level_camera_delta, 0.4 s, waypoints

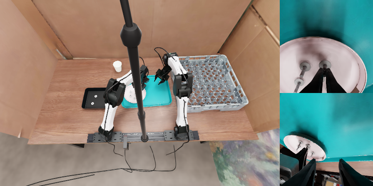R 122 877 587, -43 88 -20, 80 27 -53, 33. L -19 939 553, 4 100 4, 75 0 -66, 3. Camera 989, -1 87 49, 100 2 0

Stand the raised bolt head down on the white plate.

R500504505503496498501 L499509497498500501497
